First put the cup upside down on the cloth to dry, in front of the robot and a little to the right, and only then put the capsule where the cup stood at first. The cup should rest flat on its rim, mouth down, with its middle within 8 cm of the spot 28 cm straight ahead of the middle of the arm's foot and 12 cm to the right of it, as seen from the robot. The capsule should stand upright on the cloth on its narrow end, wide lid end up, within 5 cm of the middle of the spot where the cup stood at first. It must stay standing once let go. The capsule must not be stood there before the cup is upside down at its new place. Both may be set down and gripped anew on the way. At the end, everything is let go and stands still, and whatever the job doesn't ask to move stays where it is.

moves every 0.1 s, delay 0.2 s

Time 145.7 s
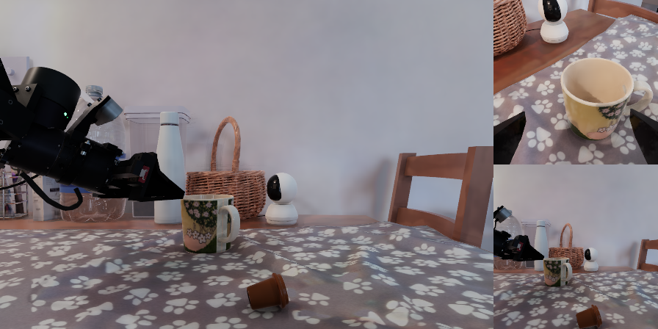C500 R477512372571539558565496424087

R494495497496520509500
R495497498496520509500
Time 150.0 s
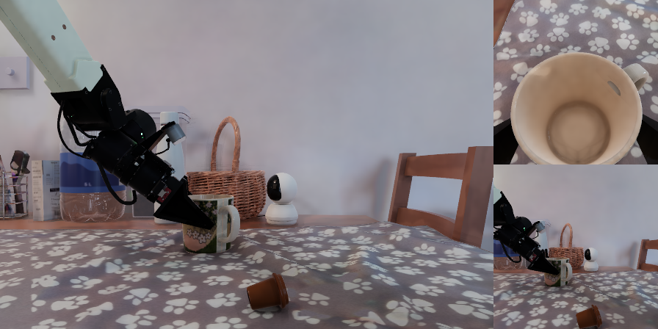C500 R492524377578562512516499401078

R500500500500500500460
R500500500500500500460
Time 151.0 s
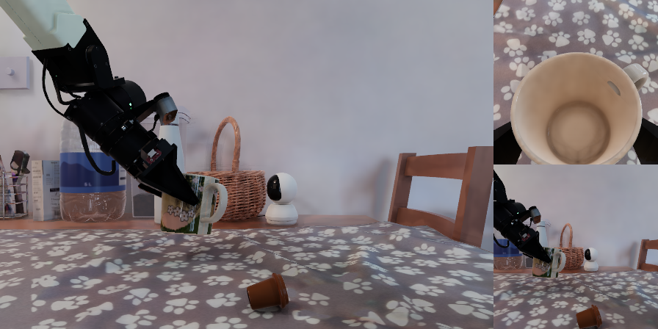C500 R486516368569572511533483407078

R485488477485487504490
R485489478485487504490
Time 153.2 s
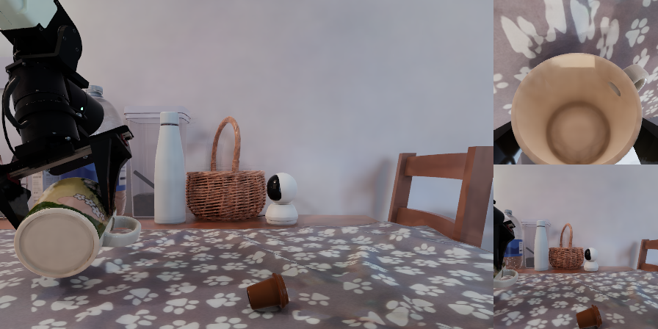C500 R461518335537586465593467518078

R498499492488490503490
R498499492487491503490
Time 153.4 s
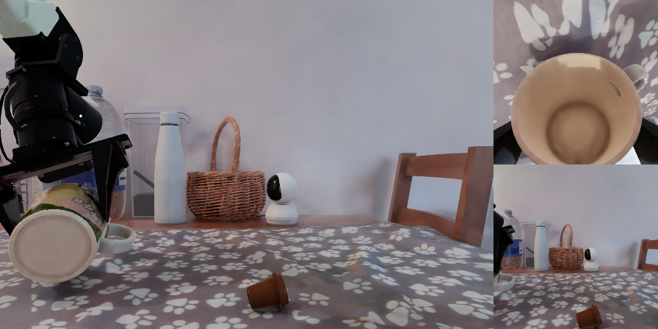C500 R460519334537585462592472526078

R499499492490493502490
R500499493492494501490
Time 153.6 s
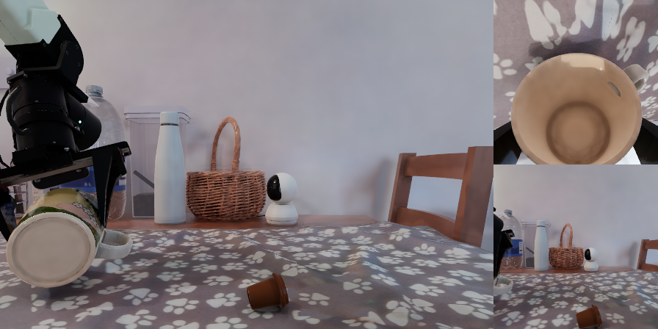C500 R459520334536584459592476532078

R500500492492495500490
R500498493494496499490
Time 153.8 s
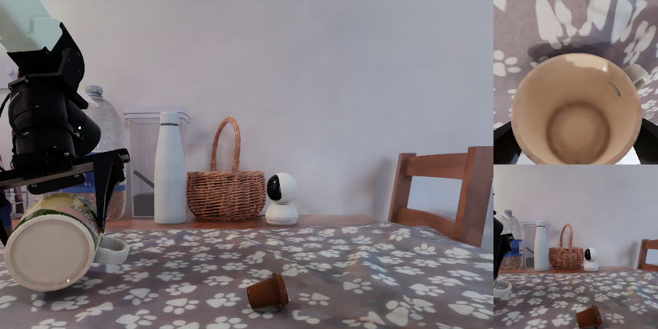C500 R459521333536583457591479536078

R501495494496498499490
R501494494497499499490
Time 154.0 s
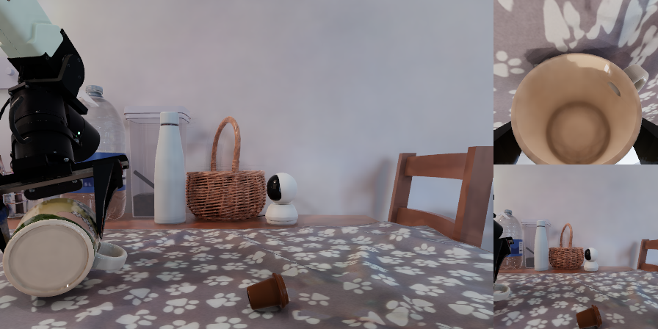C500 R459522333536582456590481538078

R501494494497499499490
R501494494497499499490
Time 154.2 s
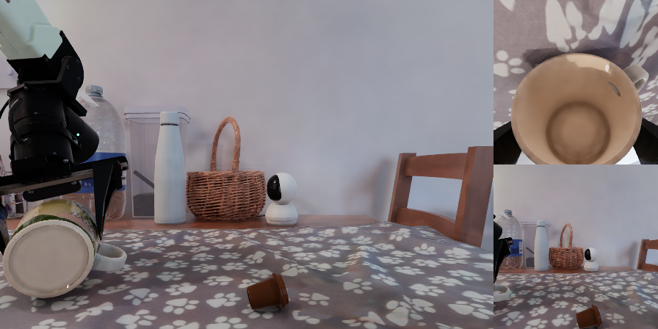C500 R459522333537582455590481539078

R501494494497499499490
R501495495497499499490
R502496498
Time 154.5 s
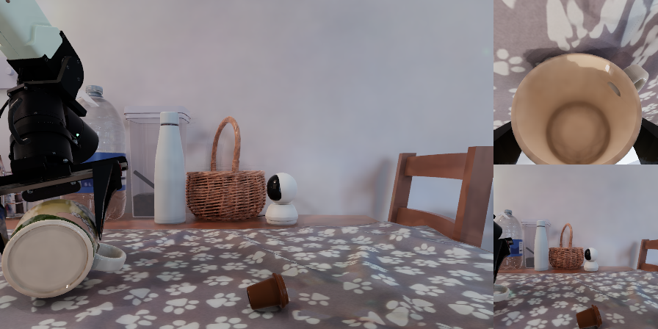C500 R459522332537581455590482540078

R501497499
R501498500
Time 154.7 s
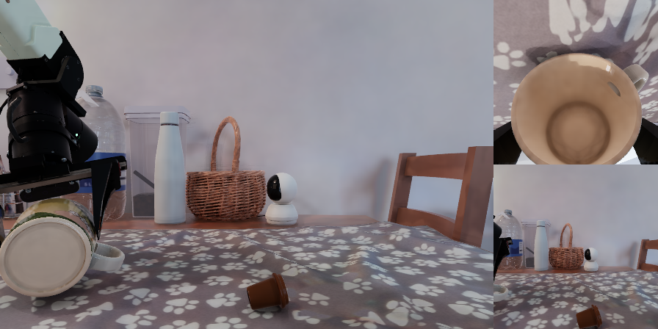C500 R459522331537580453590482540078

hold
hold
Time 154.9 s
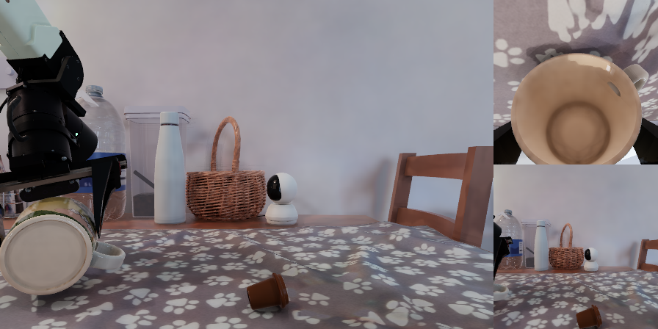C500 R459521331537580453590482541078

hold
R500502500
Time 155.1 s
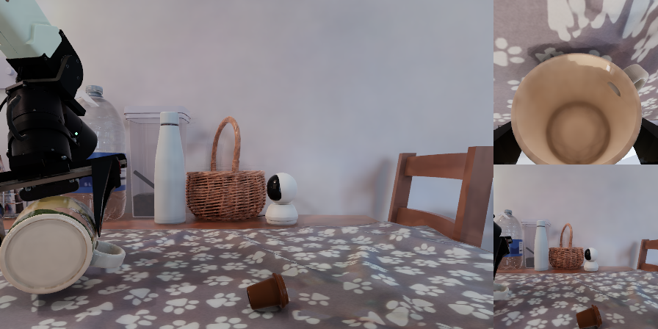C500 R459521331538580453590482541078

R500505500
R500507500
R500509501
R500510501
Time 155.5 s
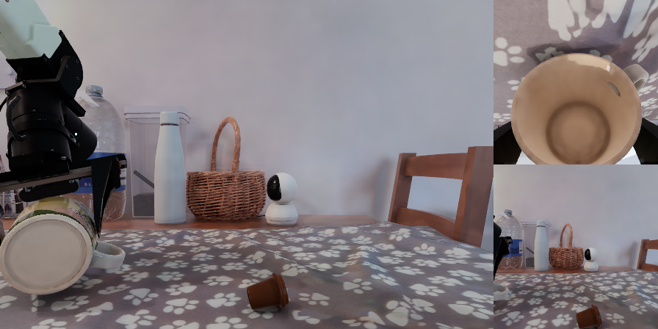C500 R459521331538580453589482541078

R500510501
R499511501
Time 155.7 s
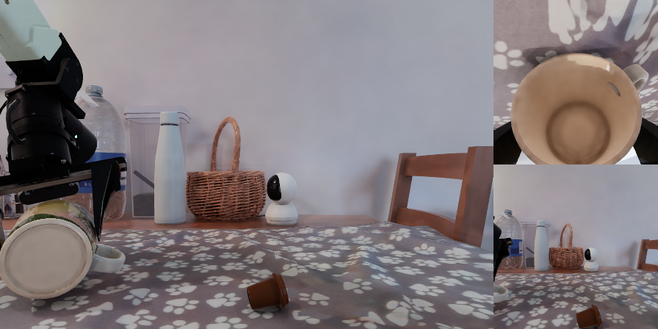C500 R459522331538580453589482541078

R499513502
R499515502
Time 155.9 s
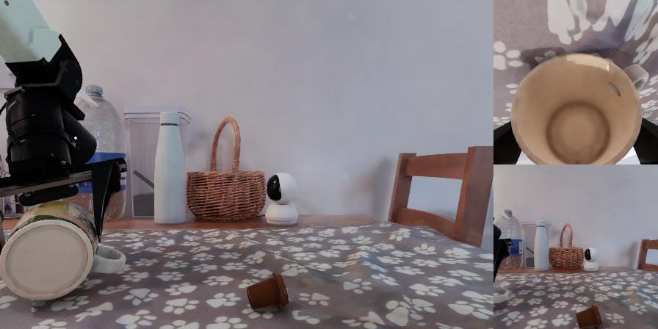C500 R459522331539579453589481541078

R500500500500500500490
R500500500500500500490
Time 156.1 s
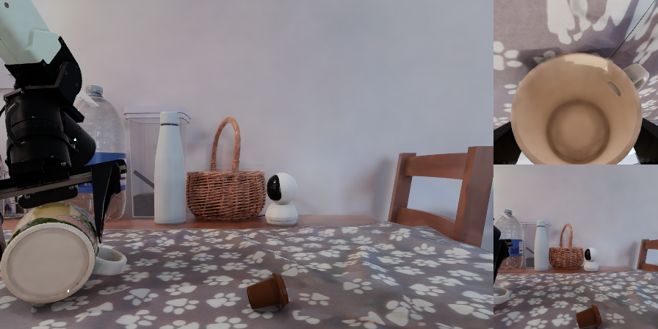C500 R460523331540579453589481542078

hold
hold
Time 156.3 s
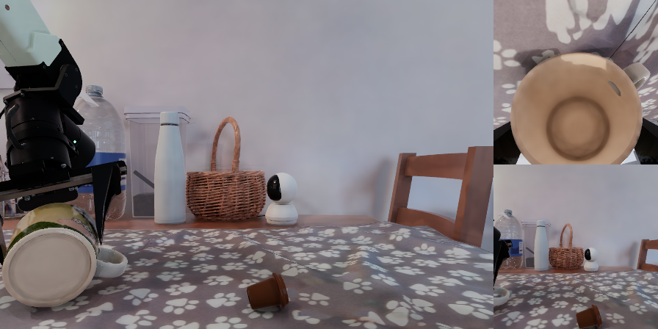C500 R460523330540578452588481543078

R500502500
R500502500500500500514
R499502500500500500509
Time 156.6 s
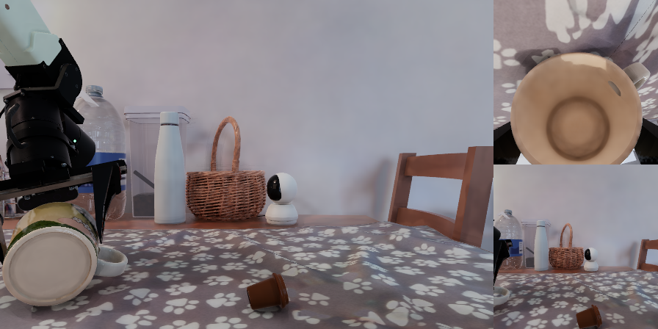C500 R460523330540578452588481543078

R499502500500500500508
R498503500
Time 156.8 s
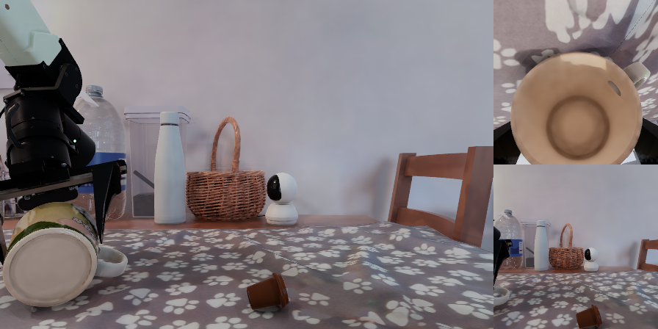C500 R460523330541578452588480543082

R498503501
R498502501
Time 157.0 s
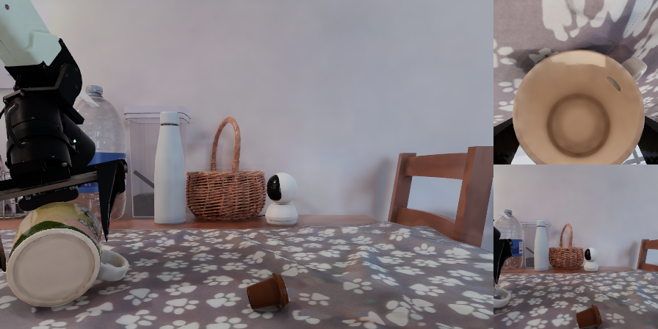C500 R460522330541577452588480543086

R498503501507501505500
R498504501514501509500
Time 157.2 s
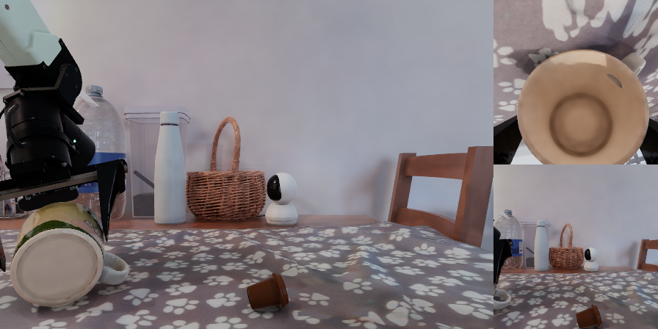C500 R460522330541577452588480543086

R497503502519499512500
R498502504520497511500
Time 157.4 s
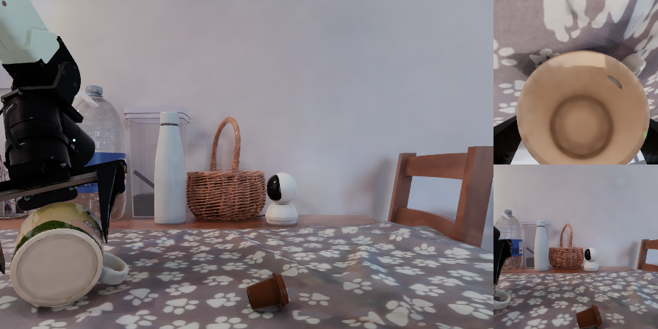C500 R460523330539580455588480542086

R499502505520496510500
R499503506520496509500
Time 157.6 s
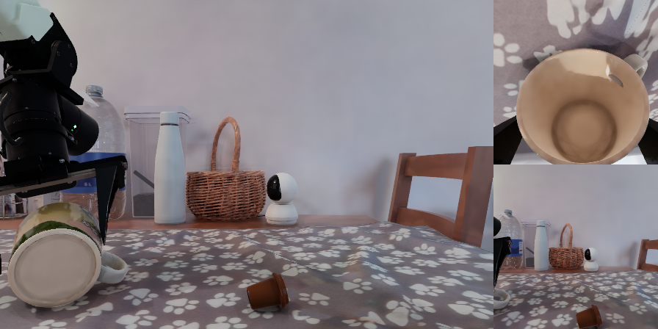C500 R460523329534588466590481540086

R499502506520495509500
R499502507520495509500
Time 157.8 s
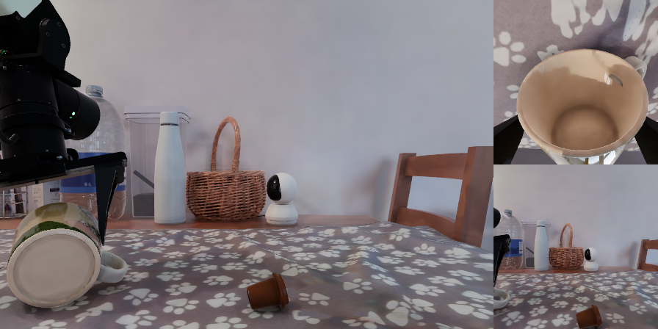C500 R460524329529593477590482540086

R499501507520495510500
R499501507521495510500
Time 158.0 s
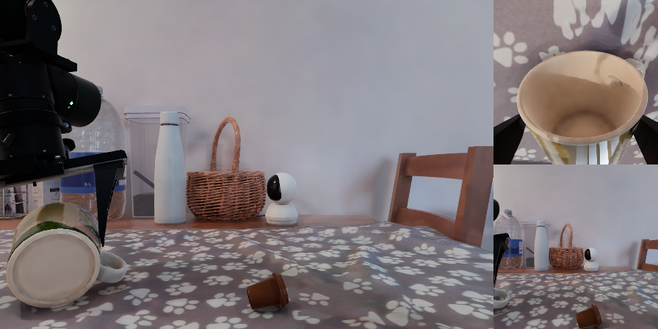C500 R460524329524597492590482540086

R498500507521495509500
R498499508521495509500
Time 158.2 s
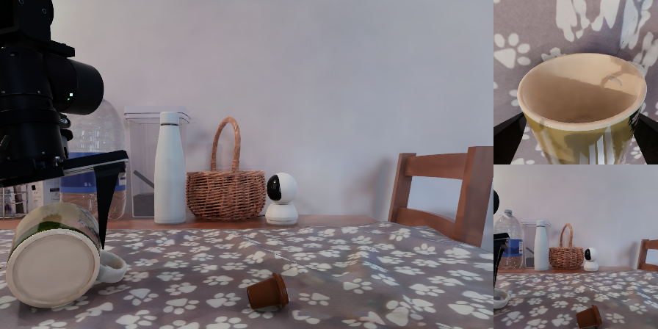C500 R460525329518598504590482540086

R499499508521494509500
R499498507522494509500
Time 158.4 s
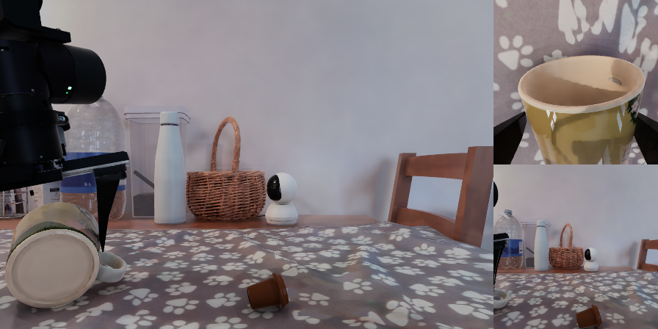C500 R460525330512598516590482539086

R498497507522494509500
R498497508522494509500
